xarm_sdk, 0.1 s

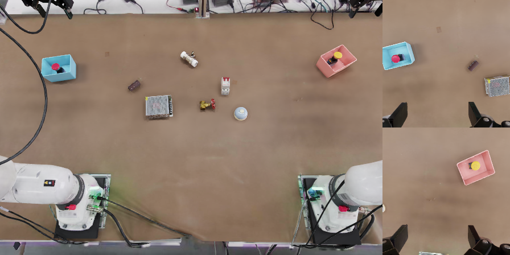R 555 -540 409, -15 0 -99, 9 -100 -2, 85. L 543 502 433, -4 2 -100, -8 -100 -1, 85. Camera -69 40 1031, 33 2 -94, 0 -100 -2
right.set_servo_cartesian([554.8, -540.0, 409.2, -179.1, 8.5, 5.1])
right.set_gripper_position(850)
left.set_servo_cartesian([543.3, 502.2, 432.6, -179.3, 2.2, -4.4])
left.set_gripper_position(848)

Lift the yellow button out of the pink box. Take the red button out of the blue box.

right.set_servo_cartesian([559.1, -545.6, 401.1, -179.1, 8.1, 5.9])
right.set_gripper_position(600)
left.set_servo_cartesian([545.3, 512.0, 424.4, -179.3, 2.2, -4.0])
left.set_gripper_position(601)
